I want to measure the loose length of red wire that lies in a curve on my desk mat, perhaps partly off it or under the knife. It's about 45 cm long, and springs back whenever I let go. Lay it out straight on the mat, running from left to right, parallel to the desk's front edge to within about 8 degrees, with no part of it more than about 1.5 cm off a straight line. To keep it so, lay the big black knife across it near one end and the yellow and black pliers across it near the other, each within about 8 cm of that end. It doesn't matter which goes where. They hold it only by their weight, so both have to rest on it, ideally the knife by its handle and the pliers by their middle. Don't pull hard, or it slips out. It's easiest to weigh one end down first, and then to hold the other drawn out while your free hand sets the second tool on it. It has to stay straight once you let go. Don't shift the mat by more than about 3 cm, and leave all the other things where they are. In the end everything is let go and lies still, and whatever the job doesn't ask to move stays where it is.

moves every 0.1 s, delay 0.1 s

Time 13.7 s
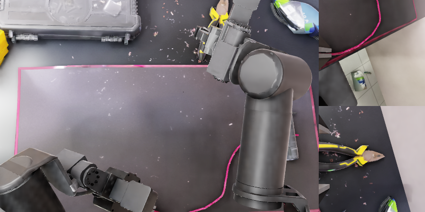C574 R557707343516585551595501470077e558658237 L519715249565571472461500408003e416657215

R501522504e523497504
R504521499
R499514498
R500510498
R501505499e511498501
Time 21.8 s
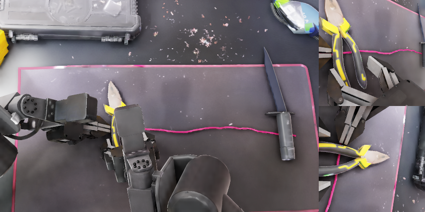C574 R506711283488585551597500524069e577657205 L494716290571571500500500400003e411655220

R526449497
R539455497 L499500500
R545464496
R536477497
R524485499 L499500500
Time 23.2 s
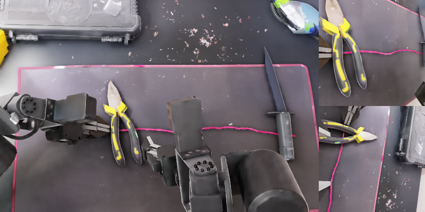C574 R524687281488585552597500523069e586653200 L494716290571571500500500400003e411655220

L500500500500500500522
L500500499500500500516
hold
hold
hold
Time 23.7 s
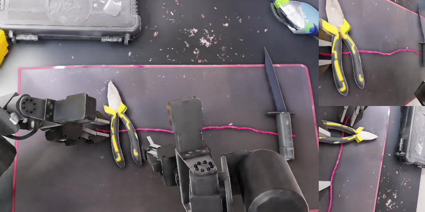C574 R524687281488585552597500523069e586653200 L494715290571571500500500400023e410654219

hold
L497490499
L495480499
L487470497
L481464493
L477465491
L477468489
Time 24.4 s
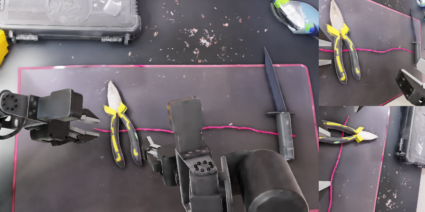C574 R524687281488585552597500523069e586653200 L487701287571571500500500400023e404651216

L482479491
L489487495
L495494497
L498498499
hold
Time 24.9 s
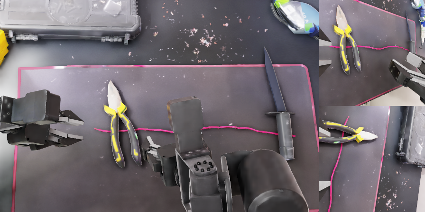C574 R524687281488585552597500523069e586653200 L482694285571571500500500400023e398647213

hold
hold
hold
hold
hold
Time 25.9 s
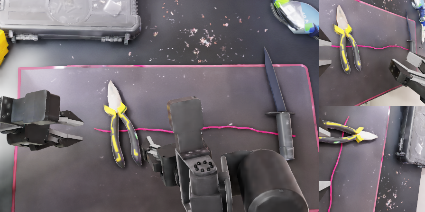C574 R524687281488585552597500523069e586653200 L482694284571571500500500400023e398647213

hold
hold
hold
hold
hold
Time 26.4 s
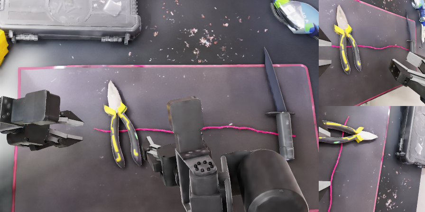C574 R524687281488585552597500523069e586653200 L482694284571571500500500400023e398647213

done
